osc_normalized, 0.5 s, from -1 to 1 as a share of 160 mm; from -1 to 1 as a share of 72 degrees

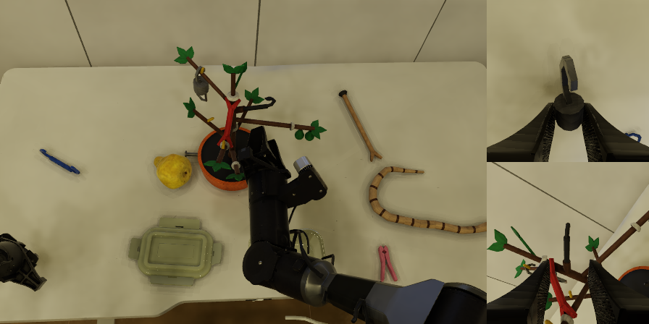R 403 -48 228, 100 3 -8, -5 -51 -86, 35. L 256 376 56, 40 4 -92, 54 80 27, 24. Camera -2 0 855, 50 -2 -86, 1 -100 3

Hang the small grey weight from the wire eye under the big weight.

[0.000, 0.000, 0.000, 0.000, 0.000, 0.000, 0.32, 0.168, -0.052, 0.159, 0.100, -0.082, -0.142, 1.00]
